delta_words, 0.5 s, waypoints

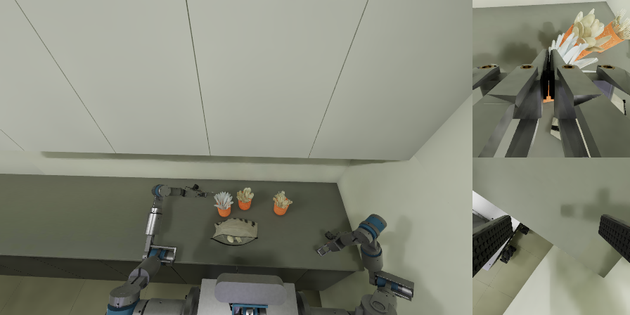R 437 1075 362, -3 97 23, 83 -10 54, 92. L -164 1106 691, 72 61 32, 66 -49 -57, 1. Camera 1283, -1 74 67, 100 1 0

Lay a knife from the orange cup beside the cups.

R right 0 tipaway 0 L left 52 up 173 away 9 tipaway 7 close 1
